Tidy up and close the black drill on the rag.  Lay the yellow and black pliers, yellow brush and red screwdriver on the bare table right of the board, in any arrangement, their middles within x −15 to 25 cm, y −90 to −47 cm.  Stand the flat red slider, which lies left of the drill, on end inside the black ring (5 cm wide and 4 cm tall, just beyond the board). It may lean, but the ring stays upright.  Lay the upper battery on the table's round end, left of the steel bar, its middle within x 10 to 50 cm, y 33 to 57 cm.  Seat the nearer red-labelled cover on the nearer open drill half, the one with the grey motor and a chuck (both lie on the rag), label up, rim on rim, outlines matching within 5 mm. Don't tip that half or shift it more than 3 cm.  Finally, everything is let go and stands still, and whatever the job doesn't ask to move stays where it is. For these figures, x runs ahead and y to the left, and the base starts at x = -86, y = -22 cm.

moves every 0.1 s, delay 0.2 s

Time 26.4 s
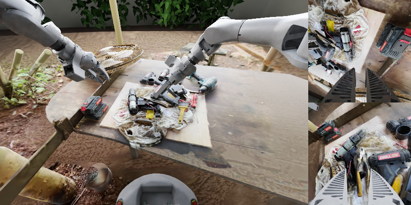C545 R511617386443582498550537579064e594530318 L442591387525587542405530494029e393487279 E500545

R498514499
R499515499
R499510499
R499508499
R499509500
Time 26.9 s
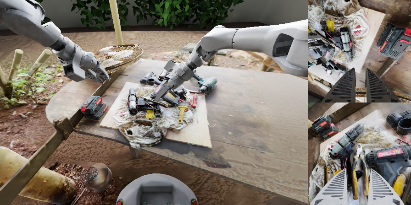C545 R511624386443582497549537579064e592534318 L442591387525587542405530494029e393487279 E500545

R500510500
R500509500
R500507501500500500496
R500507501
R499506500500500500490
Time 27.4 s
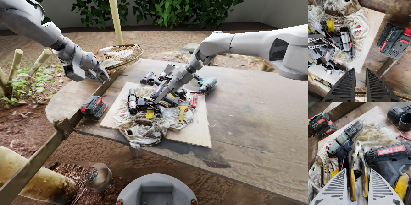C545 R511628386443582497549537579064e591536318 L442591387525587542405530494029e393487279 E500545

R499505499500500500493
R500502500500500500481
R500501500500500500481
R500501500500500500481
R500501500500500500490
